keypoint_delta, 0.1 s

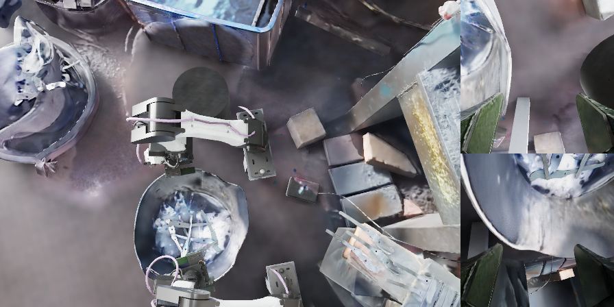R -83 1350 -129, 3 98 21, -31 -19 93, 86. L -162 1358 247, -23 97 -4, -20 -1 98, 87. Camera 1571, 0 98 19, 100 0 0

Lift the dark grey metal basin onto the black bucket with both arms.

R508497475490504499491497507 L493492489476494489481491490
